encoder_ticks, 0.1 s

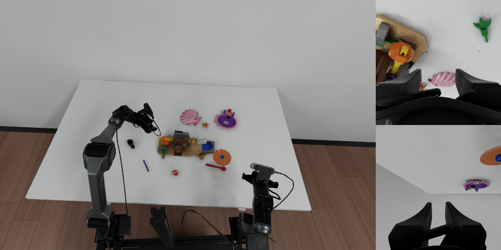R joints -15 34 -14 -4 22 5, 206 -361 175, 77 -26 -58, 29 96 -6, 19. L joints -7 124 -97 -39 54 78, 491 151 114, 26 -52 -81, 88 47 -2, 50. Camera -156 -22 1053, 57 -2 -82, 1 -100 3
1882,2432,1883,2002,2297,2104,19,1966,3459,943,1601,2661,2933,50

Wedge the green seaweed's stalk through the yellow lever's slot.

1882,2432,1883,2002,2297,2104,18,1952,3574,744,1805,2708,2595,41
